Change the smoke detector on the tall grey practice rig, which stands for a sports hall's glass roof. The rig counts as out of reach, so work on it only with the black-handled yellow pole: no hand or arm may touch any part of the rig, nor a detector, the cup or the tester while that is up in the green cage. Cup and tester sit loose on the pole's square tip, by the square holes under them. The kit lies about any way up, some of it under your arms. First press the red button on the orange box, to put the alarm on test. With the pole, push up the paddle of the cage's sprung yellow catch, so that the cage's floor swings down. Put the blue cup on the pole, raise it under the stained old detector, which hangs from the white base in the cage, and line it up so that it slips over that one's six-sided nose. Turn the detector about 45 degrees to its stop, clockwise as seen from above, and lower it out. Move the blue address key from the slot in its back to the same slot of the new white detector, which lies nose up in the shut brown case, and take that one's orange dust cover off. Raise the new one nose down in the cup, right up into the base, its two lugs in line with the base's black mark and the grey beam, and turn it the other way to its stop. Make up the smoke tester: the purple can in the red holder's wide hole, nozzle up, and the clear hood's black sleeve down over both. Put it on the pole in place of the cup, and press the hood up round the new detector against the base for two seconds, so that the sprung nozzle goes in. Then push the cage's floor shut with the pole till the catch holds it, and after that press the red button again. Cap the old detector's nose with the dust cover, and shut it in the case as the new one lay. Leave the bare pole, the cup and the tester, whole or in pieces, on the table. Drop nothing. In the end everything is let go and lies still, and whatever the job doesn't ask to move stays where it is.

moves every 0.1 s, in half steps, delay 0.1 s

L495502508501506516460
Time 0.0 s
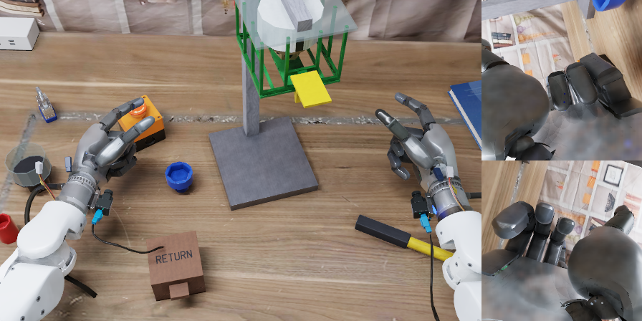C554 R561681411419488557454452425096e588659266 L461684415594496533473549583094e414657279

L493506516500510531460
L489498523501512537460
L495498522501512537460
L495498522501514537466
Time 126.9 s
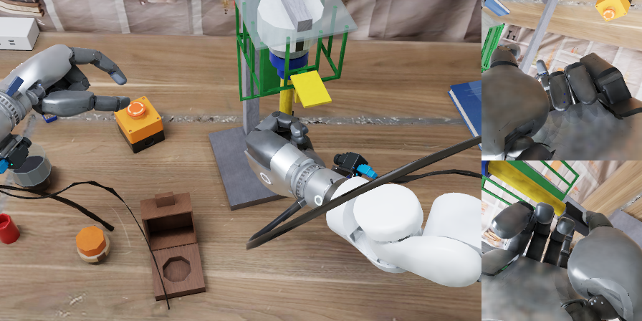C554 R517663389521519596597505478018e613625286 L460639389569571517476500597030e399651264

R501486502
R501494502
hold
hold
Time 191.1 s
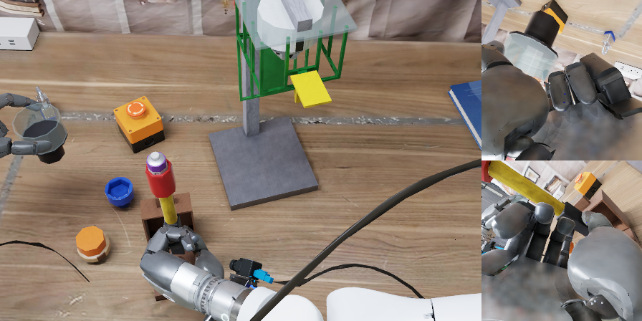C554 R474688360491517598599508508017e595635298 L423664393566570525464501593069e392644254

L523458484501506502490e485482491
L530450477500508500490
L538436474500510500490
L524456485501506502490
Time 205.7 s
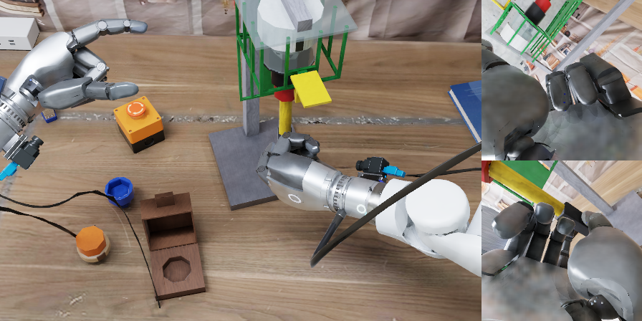C554 R518673389491518598599508508017e617613287 L469620379597526497503500600089e399651263

hold
hold
hold
hold
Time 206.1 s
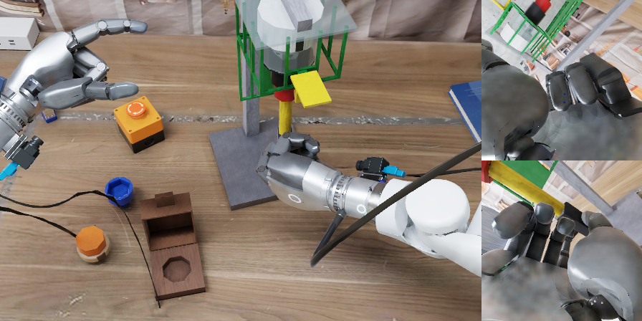C554 R518673389491518598599508508017e617613287 L469620379597526497503500600089e399651263

hold
hold
hold
hold
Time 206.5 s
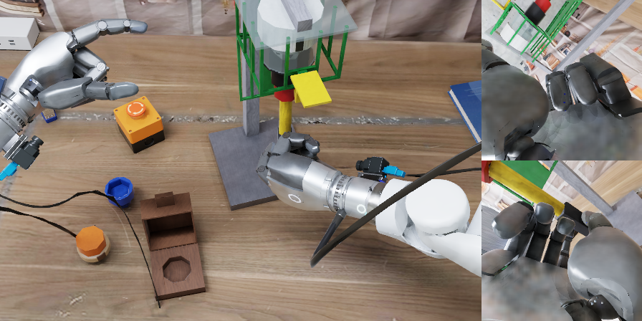C554 R518673389491518598599508508017e617613287 L469620379597526497503500600089e399651263

hold
hold
hold
hold
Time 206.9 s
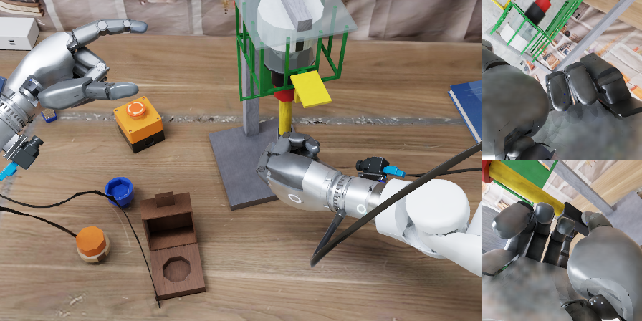C554 R518673389491518598599508508017e617613287 L469620379597526497503500600089e399651263

hold
hold
hold
hold
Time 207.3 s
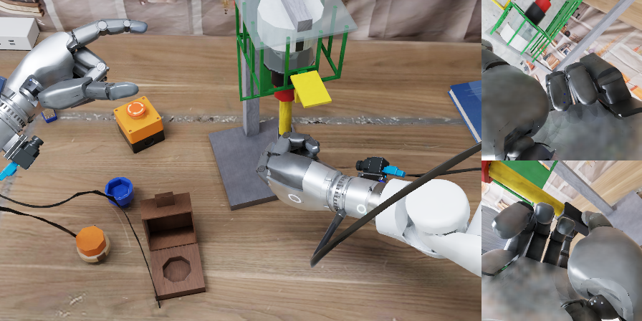C554 R518673389491518598599508508017e617614287 L469620379597526497503500600089e399651263

R500528500
R500554500
R501580494
R506602487493500497490
R508612483491500496490
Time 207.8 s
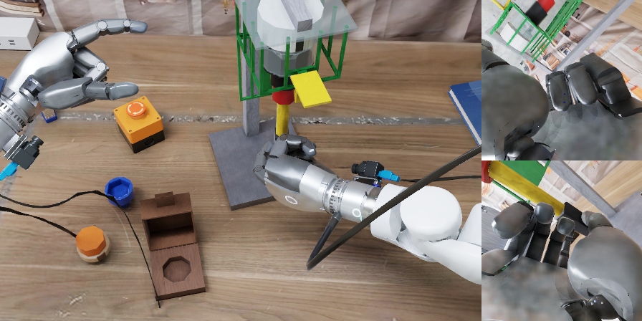C554 R517678392490513599599510509017e615618288 L469620379597526497503500600089e399651263

R507612481491500496490
R507590481492500495490
R506570480492500495490
R488558461493500497490
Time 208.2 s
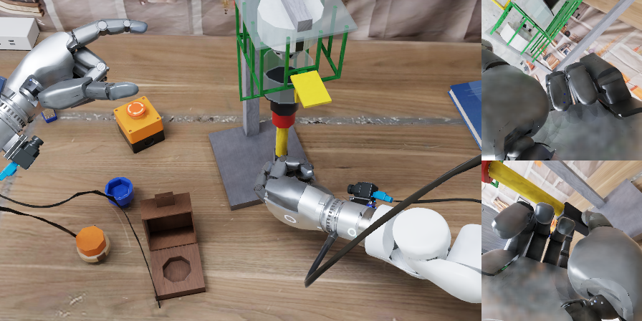C554 R517690392490514599599510508017e611624290 L469620379597526497503500600089e399651263

R466560441493500497490
R464558438491498496490
R460550435491498496490 L493516488500500507463
R459540434493502497490 L485532479501500516463
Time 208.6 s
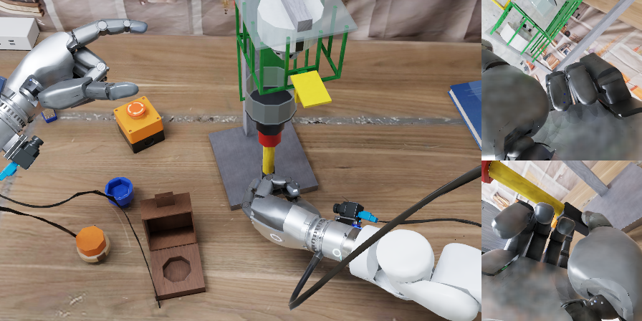C554 R511694386491514599599510508017e609627289 L469620379596527497503500600078e398651262

R460538435493500497490 L485532479501500516488
R474534446492498495490 L485532476500500519500
R486530459492500495490 L483542468501500525500
R485524460492498495490 L482536471501500521500
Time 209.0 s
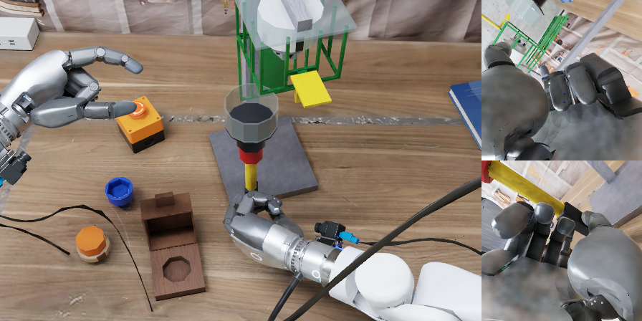C554 R504694378492514599599510507017e608629289 L466627375592539497503500600052e395648258

R485524460492498495490 L486528478501500516500
R486520462495500496490e502512487 L490526480501500516500
R489520462495500496490e502512487 L492524479501502513500
R488522461493500497490 L499524479501502513500
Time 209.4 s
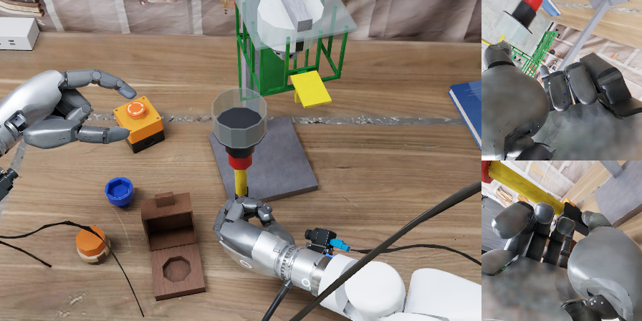C554 R500692374491514599599510507017e608630288 L463633370587549498503500600052e392645253

R487520463494500494490 L506526482499500514500
R486520462494500494490 L515522482498500513500
R483518461495498496490 L520520483500500512500
R483518461495498496490 L524518483502502511500
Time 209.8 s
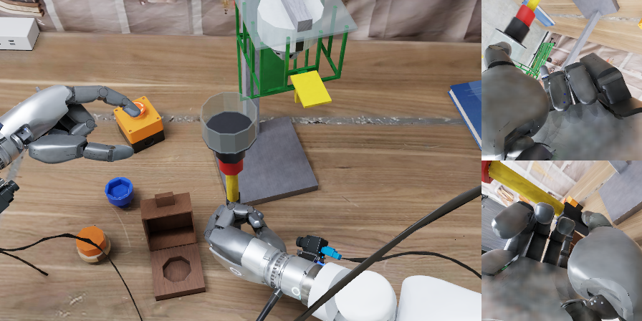C554 R497690371492514599599510506017e608630288 L465638367582557497503500600052e391643250

R485520460492498495490 L527518483501502509500
R482520459493498497490 L528518485498500508500
R483520461495500496490 L531516486498500508500
R483522461494500494490 L531514486501502509500
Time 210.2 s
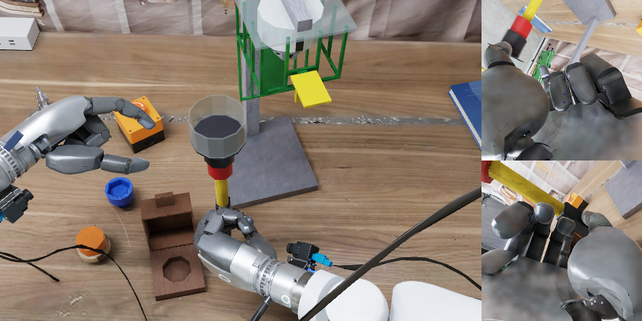C554 R493687367492514599599511506017e608631288 L469641365578562498503500600052e390643249

R482520459494498494490 L531514486500502507500
R485520460495498496490 L529514487500500507500
R488522465495498496490 L526512489
R492526468492498495490 L521510489500502504500
